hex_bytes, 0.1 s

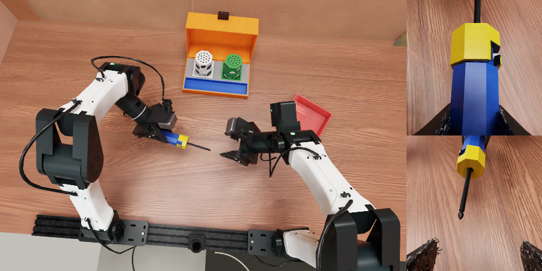R 73 694 205, -81 57 13, 22 10 97, 66. L -106 720 237, 60 70 -40, -31 -26 -92, 32. Camera 814, 1 95 32, 100 -1 0

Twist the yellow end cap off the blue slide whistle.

89F7E787182582881F4BC800800800800800800FFF
